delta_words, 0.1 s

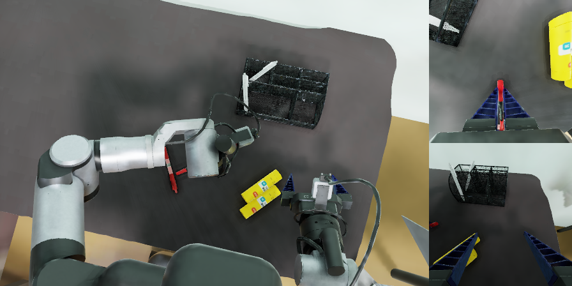R 246 1188 92, 4 60 80, 100 -1 -4, 103. L 6 1254 155, 18 98 7, 39 -1 -92, 12. Camera 1278, 0 99 15, 100 0 0

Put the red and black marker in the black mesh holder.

L right 17 up 22 away 14 tipaway 1 tipright 2 close 12
